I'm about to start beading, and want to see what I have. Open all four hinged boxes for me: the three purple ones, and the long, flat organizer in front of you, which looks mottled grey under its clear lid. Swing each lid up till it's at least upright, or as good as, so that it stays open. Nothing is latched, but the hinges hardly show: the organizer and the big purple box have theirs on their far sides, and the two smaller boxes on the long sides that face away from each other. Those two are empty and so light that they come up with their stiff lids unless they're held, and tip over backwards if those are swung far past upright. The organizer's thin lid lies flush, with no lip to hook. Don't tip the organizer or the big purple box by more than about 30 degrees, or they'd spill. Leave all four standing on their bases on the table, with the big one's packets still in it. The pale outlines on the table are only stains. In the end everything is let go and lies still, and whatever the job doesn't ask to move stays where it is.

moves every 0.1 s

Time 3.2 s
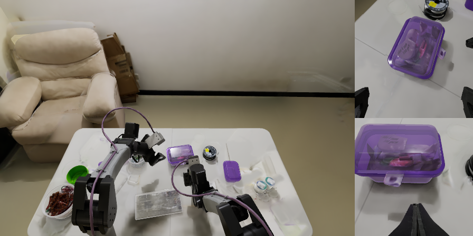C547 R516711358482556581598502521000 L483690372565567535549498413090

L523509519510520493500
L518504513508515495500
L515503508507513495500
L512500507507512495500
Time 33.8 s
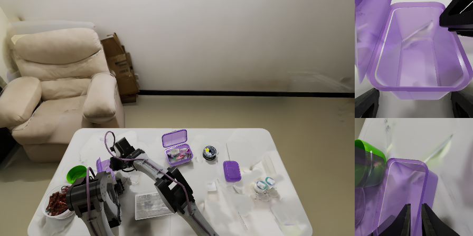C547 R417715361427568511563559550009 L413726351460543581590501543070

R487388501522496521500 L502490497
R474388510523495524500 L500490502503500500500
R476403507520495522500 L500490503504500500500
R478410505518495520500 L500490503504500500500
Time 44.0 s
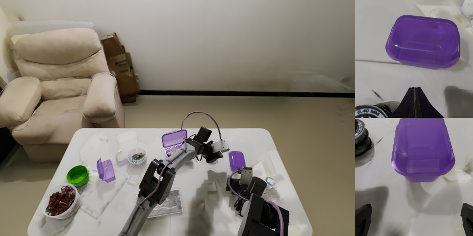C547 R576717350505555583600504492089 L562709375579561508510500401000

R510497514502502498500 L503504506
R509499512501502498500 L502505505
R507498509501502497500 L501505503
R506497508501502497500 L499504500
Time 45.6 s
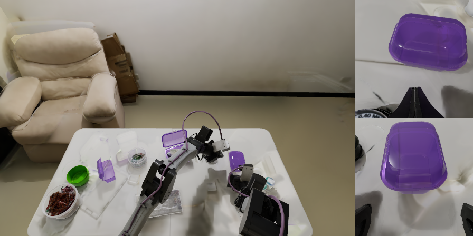C547 R579718354508553584599501489089 L563711376578562508512498401000

R499515515509498500500 L510523492501491509500
R498510517512498499500 L511527491502490511500
R498498515512498498500 L506523495501492508500
R500492516513497498500 L504519501502491507500
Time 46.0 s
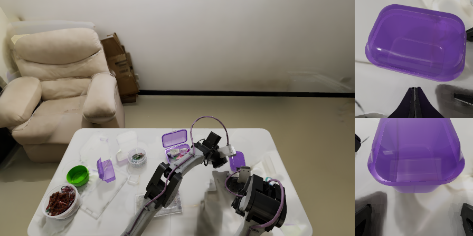C547 R579725357508549587599502490089 L569717371572569512517500401000

R501491515513497498500 L504517503502491507500
R500496514511497499500 L503518505502491507500
R498498510509498499500 L503514505502492506500
R498495510508498499500 L503506503502495504500
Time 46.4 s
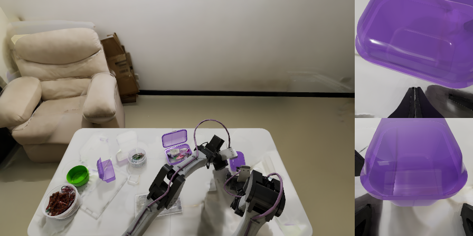C547 R580726361508542591600502491089 L570722372566573517524502403000

R498493510508498499500 L501500504502497502500
R498494510507498500500 L499498505502498501500
R498496509506498500500 L498499504
R497498508505498500500 L497501503
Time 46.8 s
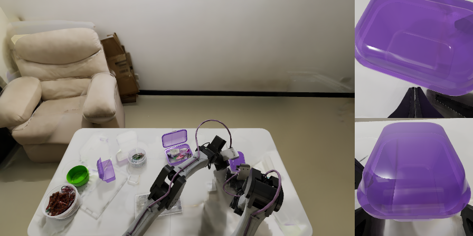C547 R580725364508536593600501491089 L571722372566573519524503403000

R497498505504498500500 L497501503
R497498502 L498501502
R497498500
R497499499
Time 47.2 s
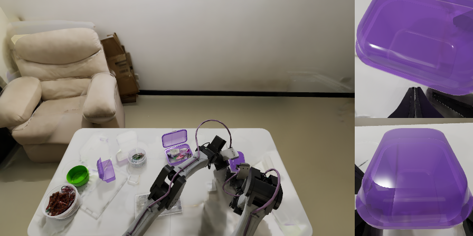C547 R580725366508533594600501491089 L570722372565573520525504403000

R496500499500499501492
R496501498500499502492
R496501498499499501484
R497502498499499501484
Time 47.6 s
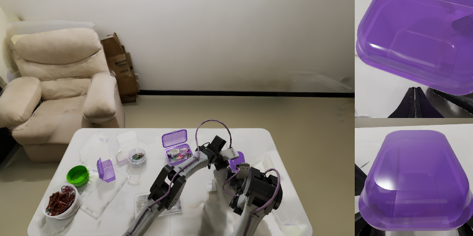C547 R580725366507533594600501492073 L570722372565574520525504403000

R498502498499499501484
R498502498499499501484
R499502498499500501484
R499502498499500500484
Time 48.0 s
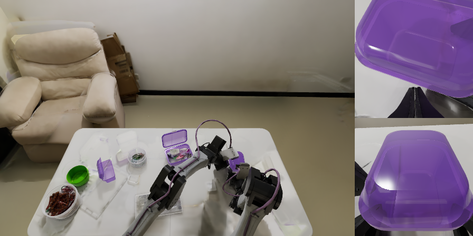C547 R580725366507533594600502493067 L570722372565574520525504403000

R500502498499500500492
R500502498499500500492
R500502499499500500492
R500502499 L501498501
R500502499 L501498501
R500502499 L500498501
R500502499 L500498501
R500502499 L501498501
R500502499
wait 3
L500498501
L500498501
hold
L503499501
L504500502501500499500
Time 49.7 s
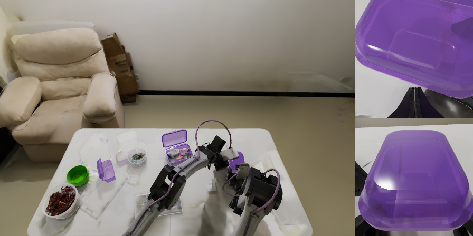C547 R579725366506533594600501493067 L570722372565574520525504403000

L507502501
L508506499
L507506499
L505505499
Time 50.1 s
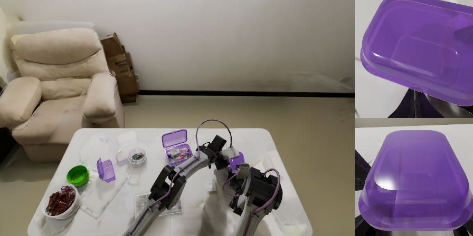C547 R579725366507533594600501493067 L571722373566573521526505403000

L504501498
L504497497
L504494497
L504492497
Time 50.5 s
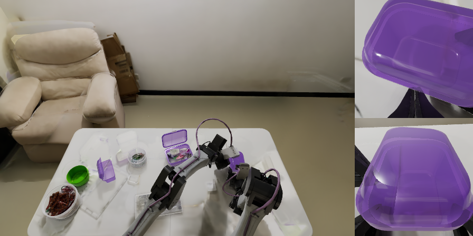C547 R579725366507533594600501493067 L571720374565573521526505404000

L504492497
L503492496
L504492496
L504492495
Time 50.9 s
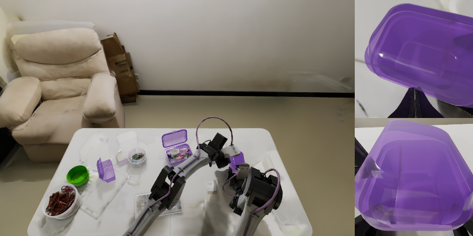C547 R579725366507533594600501493067 L572717374565572522526505404000

L505490495499500499500
L505493495499500498500
L507493494499500497500
L509490494500501496500
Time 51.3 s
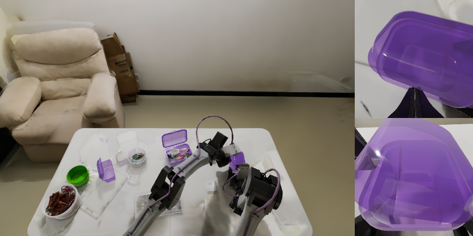C547 R579725366507533594600501493067 L572716375566572522527505404000

L509490494500501496500
L508491493500501497500
L507493493
L506493493
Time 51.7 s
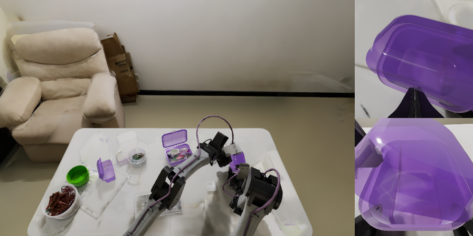C547 R579725366507533594600501493067 L573715375567571523527505404000

L505493493
L504493493
L504493494
L503490497
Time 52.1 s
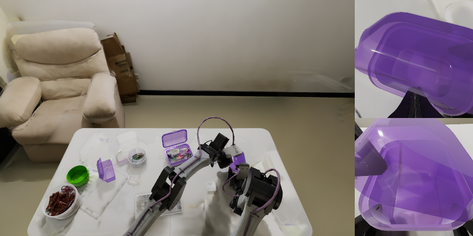C547 R579725366507533594600501493067 L574716373567571521527504404000

L501489499
L500489500
L500491501
L500495501
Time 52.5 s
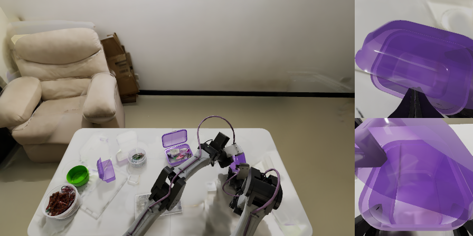C547 R579725366507533594600501493067 L575713373569570522526504404000

hold
L499502501
L499502501
L499502501
L499502501
L499502501
L499502501
hold
L500502500
hold
L502500501498497496500
L504499503496494493500
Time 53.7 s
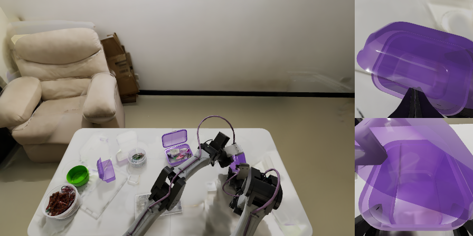C547 R579725366507533594600501493067 L575714373569569522528503404000

L507495503493490488500
L511487504492488484500
L514477506491486482500
L516472508491485481500
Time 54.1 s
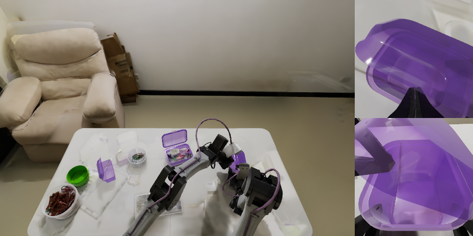C547 R579725366507533594600501493067 L577714373573564524539490408000

L517471509490484481500
L517473508489484482500
L518474506488484482500
L519477505488484483500
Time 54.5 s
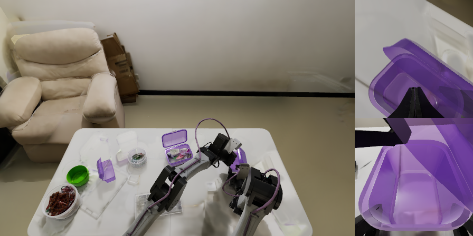C547 R579725366507533594600501493067 L581709376578555529550473418000

L520478505487484484500
L520480506487484485500
L520482508489485486500
L518489508492487488500
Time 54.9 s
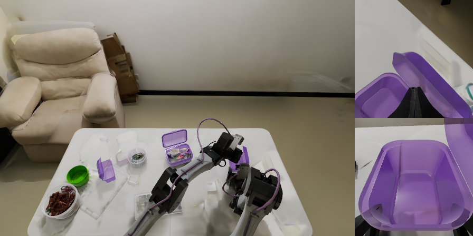C547 R579725366507533594600501493067 L587700376582547533555456429000

L512502507494490493500
L509514506494493496500
L509518506495494498500
L509519505497495499500
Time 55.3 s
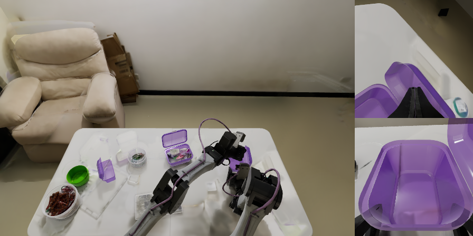C547 R579725366507533594600501493067 L590696377583543536555449434000

L509518504497495499500
L510519502497496499500
L508519503497496500500
L505521503498497501500
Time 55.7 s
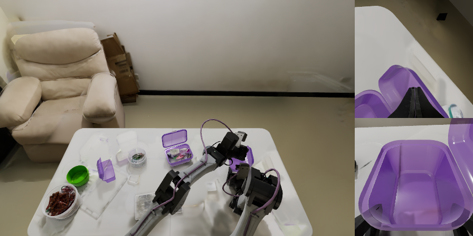C547 R579725366507533594600501493067 L592695377583541537555446436000

L502522503498497502500
L500523503498497502500
L500523503498498502500
L500522502499498503500
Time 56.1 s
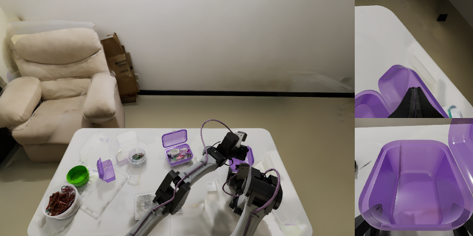C547 R579725366507533594600501493067 L592697377583542537556445438000

L501521502
L501513502
L501503501
L501494501
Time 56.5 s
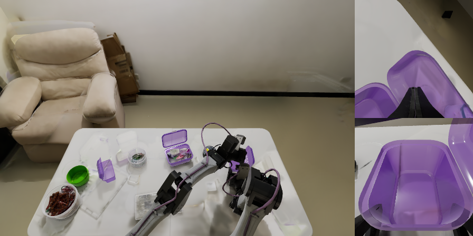C547 R579725366507533594600501493067 L592703377581545538558446439000

L501491501
L501492501
L500495500
L500497499
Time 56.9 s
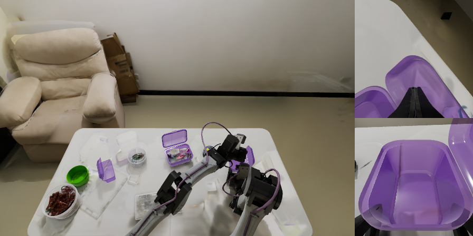C547 R579725366507533594600501493067 L593702378581544538558446439000

L500498499
L500498499
L500498499
L500498499
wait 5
R500500500500500500514 L485495501
R500500500500500500513 L470491503
R501498501501500500509 L468485504
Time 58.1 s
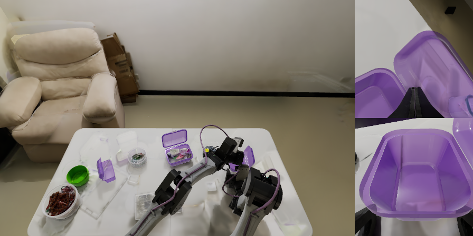C547 R579727364505536593600503493079 L588707375579549536560446441000

R503491505504500499500 L469469500503497498509
R503492505504501499500 L470464492504494498509
R503491505504501499500 L469467481503492501506
R503492505504501499500 L479472488503492500500
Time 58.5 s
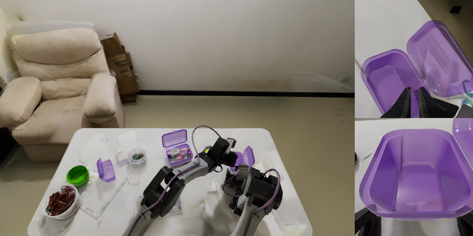C547 R579727364506536593600503493079 L577701371576551540564448443008

R502492498501500499500 L479476488502491501507
R501493491498500499500 L476484483500490503508
R500493485496500499500 L467491476498488505500
R499493487496500499500 L476489485499490503500
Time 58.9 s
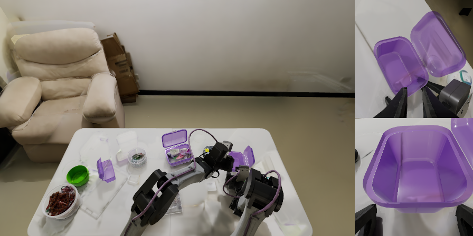C547 R578727362506539592600504492079 L569698363571554545571452448014

R500491487495499498500 L475487486499489503507
R499488486495498498500 L472489485499488504507
R499485483494498498500 L464495478497487506500
R499486487496498497500 L473495484498489505500
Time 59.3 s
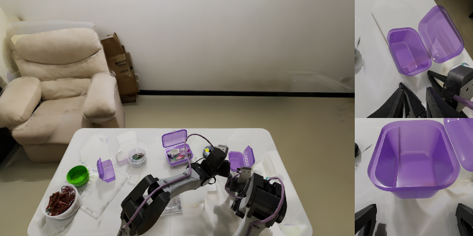C547 R579724357507545589599504490079 L561695356564557551577455454021

R497481491496497498511 L472496483497489505508
R496477491495497498511 L467501481497488506508
R497469491495497498506 L459506475495486508500
R497475493496498498500 L469504482496488507500
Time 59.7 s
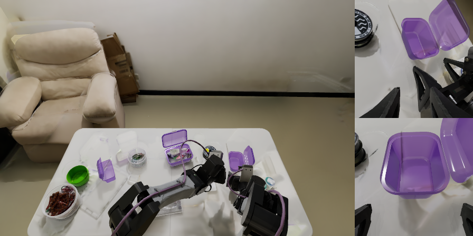C547 R578717355506549587600503491089 L553694349557561555582459461029

R487480494493497499500 L470502483497488506508
R477480494489496499500 L465506481496487507508
R470471495488496498500 L457511475495486509500
R477474498492497497500 L467508482496488508500
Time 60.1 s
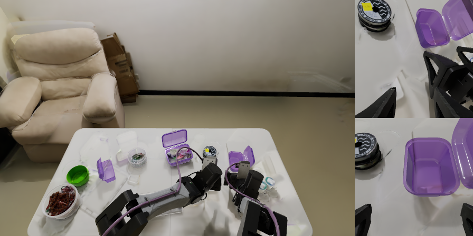C547 R572709353503555583600502494089 L544694342549565559587463469036

R477481495490498498500 L467508483497488508508
R474488491487499499500 L463511481496487508507
R467479492486498499500 L455515474495486510500
R478476495492499498500 L464511481496488508500
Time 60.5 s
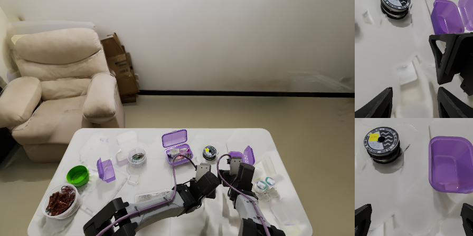C547 R562704352500565576600501498089 L536695334540568561592467477043

R478478494492501498500 L464511482497487508508
R474484490489501498500 L461514481497486509508
R465479491488499499500 L455518475496485511500
R477478495493500499500 L463514482496487509500
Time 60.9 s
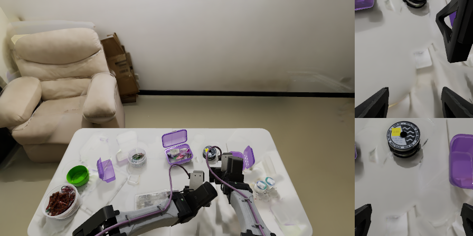C547 R552700350499574568600500501089 L527697327531572563595472486051

R478479494493501498500 L462514483497487509507
R473482491491501498500 L459516481497486510507
R463479492490500498500 L452520475497485512500
R475481495493501499500 L461515481497487510500
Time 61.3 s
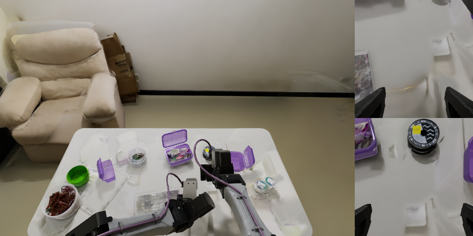C547 R541694349498579561600499504089 L519701320521575563597477494057

R478488493491502499500 L460516483497486510508
R474492490489502498500 L457518482498486511508
R465488492489500498500 L451521476497485512500
R473487494493500499500 L459517481498487511500
